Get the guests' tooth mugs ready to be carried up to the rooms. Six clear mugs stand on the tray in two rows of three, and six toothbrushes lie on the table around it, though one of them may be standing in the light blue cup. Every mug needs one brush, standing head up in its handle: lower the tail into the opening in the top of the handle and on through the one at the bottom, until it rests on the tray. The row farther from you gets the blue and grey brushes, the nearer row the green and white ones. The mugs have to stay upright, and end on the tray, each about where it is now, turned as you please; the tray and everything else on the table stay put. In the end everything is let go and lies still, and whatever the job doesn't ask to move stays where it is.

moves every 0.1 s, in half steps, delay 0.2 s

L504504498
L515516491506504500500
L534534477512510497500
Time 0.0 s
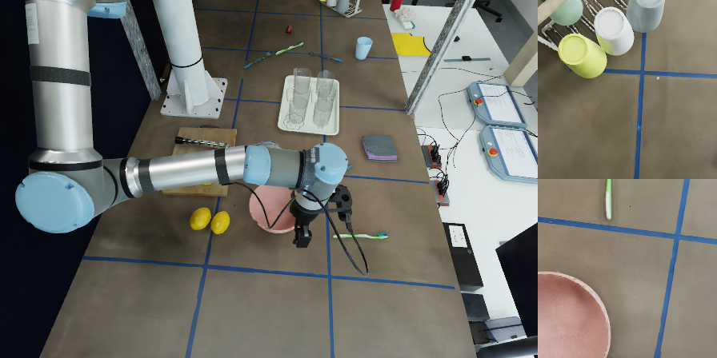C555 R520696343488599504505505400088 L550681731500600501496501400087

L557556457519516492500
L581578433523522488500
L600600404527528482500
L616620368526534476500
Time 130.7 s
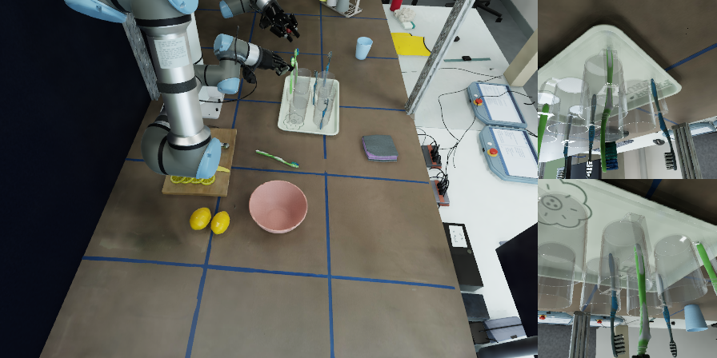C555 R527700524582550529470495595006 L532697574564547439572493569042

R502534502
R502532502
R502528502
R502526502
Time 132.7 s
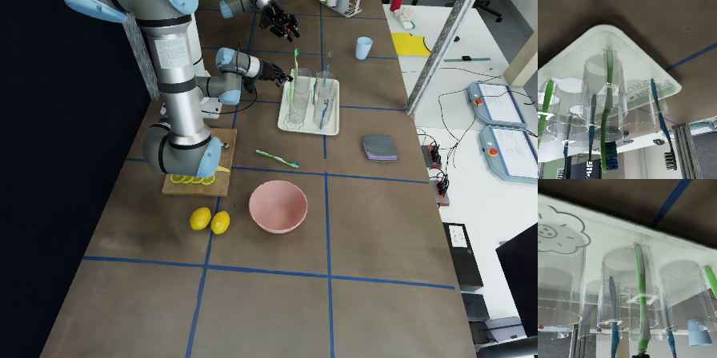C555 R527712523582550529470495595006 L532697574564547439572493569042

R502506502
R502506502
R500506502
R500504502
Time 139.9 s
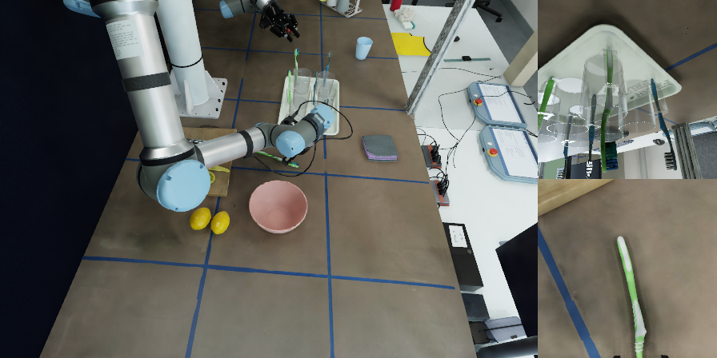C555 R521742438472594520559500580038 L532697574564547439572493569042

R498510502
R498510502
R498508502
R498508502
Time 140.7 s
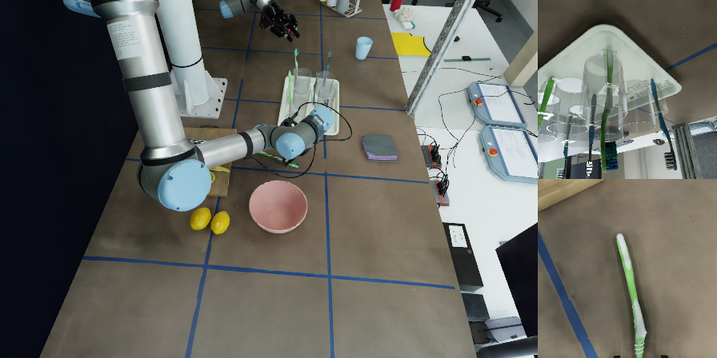C555 R521744438472594520559500580038 L532697574564547439572493569042

R500508502
R498508502
R498510504
R498510504
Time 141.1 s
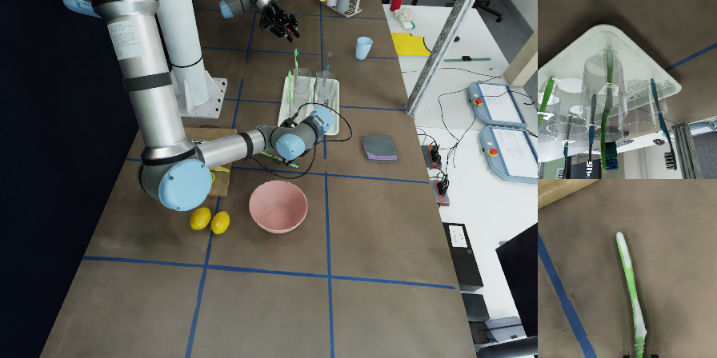C555 R521745438472594520559500580021 L532697574564547439572493569042

R500510502
R500508502
R500506502500500500479
R500504502500500500479
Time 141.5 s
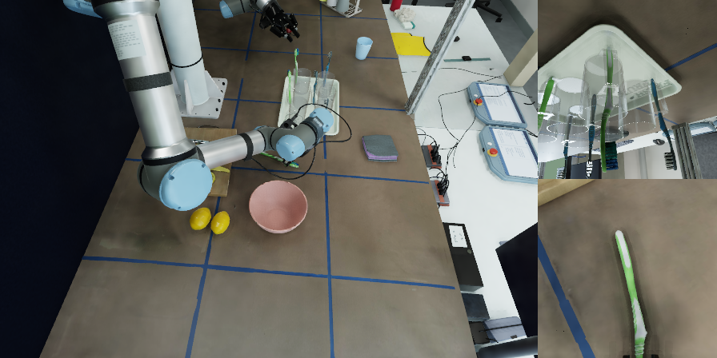C555 R521746438472594520559500580021 L532697574564547439572493569042

R498504502500500500479
hold
R498502502500498500493
R500500500500498500495
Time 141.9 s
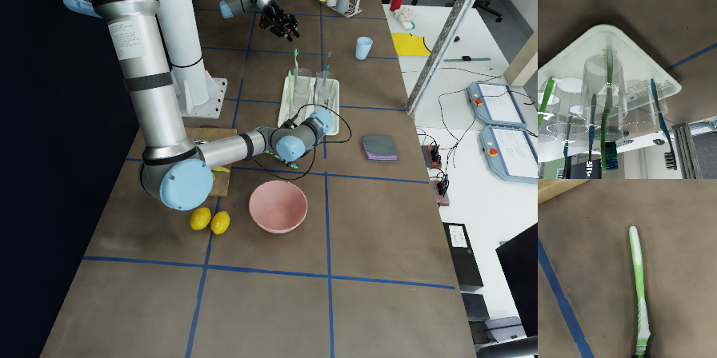C555 R521747439472594520559500580006 L532697574564547439572493569042

R500500500500500500495
R500500500500500500495
hold
hold
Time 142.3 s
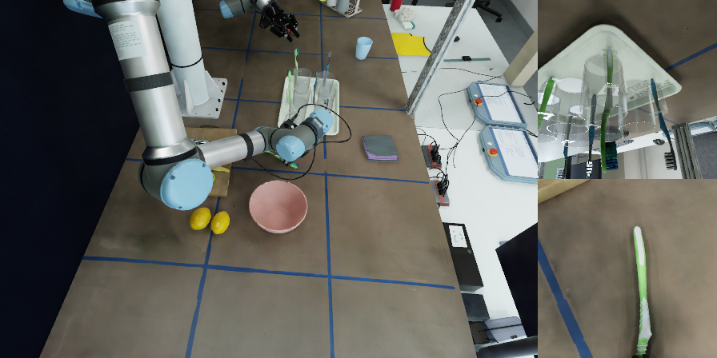C555 R521747439472594520559500581006 L532697574564547439572493569042

hold
R500478500
R500456500
R496436502500498496495
R492422505502496494495
R477418512501492484495
R465416519500488476495
R450416526501482466495
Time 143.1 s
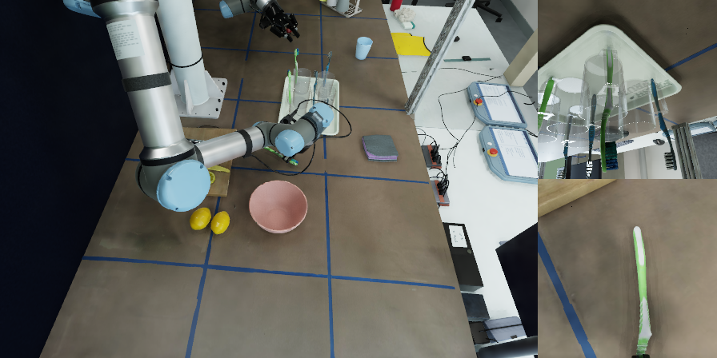C555 R520740439474594520558499581006 L532697574564547439572493569042

R435416535501478458495
R427414542502474454495
R421412545502474450495
R420412547502472448495
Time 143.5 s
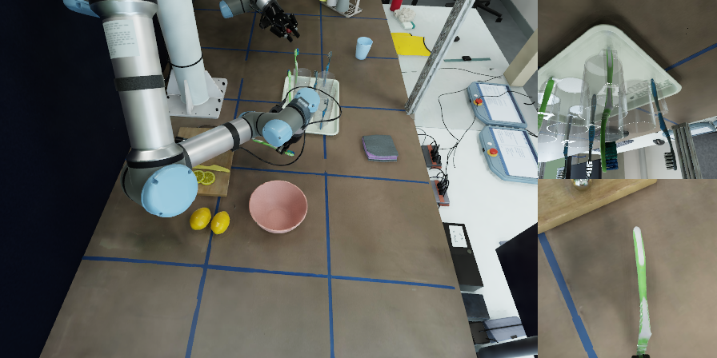C555 R514730443486597518551491585006 L532697574564547439572493569042

R420410547502472448495
R420410547502472446495
R420410549502472446495
R420410549502472446495
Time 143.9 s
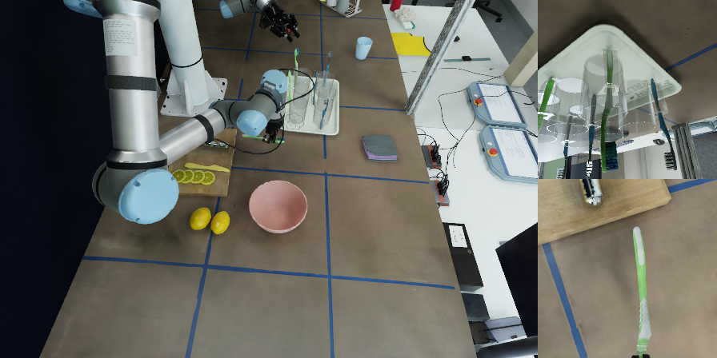C555 R504720448505598518538481591006 L532697574564547439572493569042

R420408549502472446495
R439428537503480460495
R458448526502486472495
R477468514503492484495
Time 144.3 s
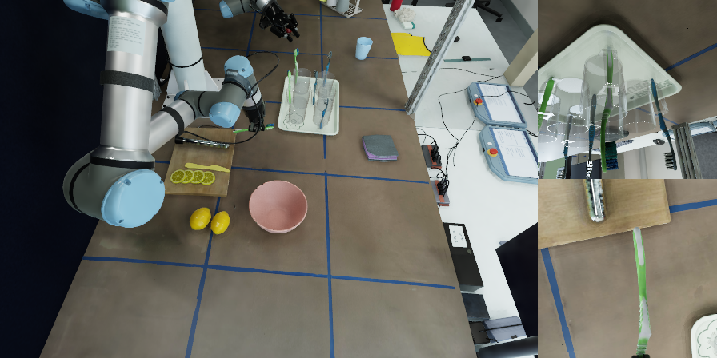C555 R494710454525595520522475594006 L532697574564547439572493569042

R489482507501496492495
R494490502
R498494500
hold
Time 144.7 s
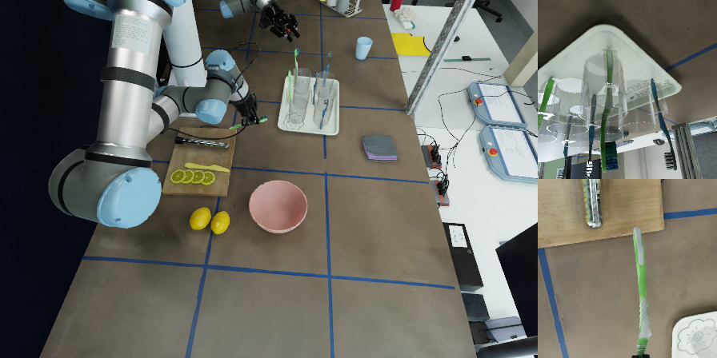C555 R491707455530593522517472595006 L532697574564547439572493569042

hold
hold
hold
hold
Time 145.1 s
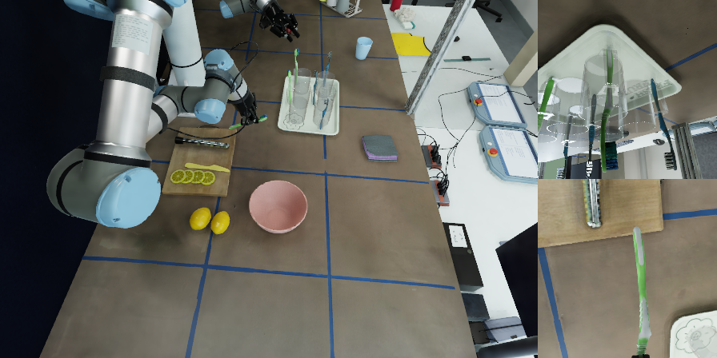C555 R491706455531593522517472595006 L532697574564547439572493569042

R506500505500498498495
R520500520503490490495
R540496543506480477495
R566490567509466463495
R586480591510456449495
R601468610511448435495
R612454621512444423495
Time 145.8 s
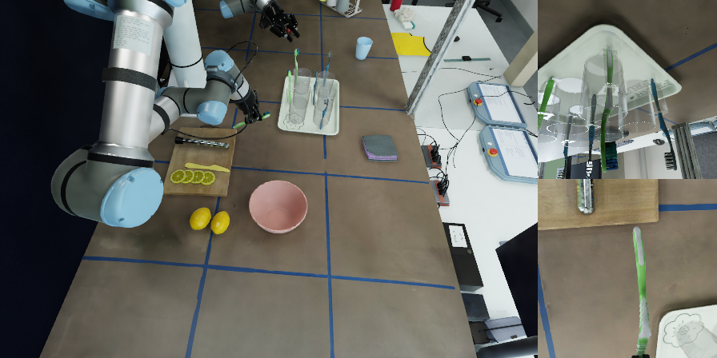C555 R497705461538588528504469595006 L532697574564547439572493569042

R616440623511446413495
R614426619508450407495
R605418608506458405495
R594414593504466407495
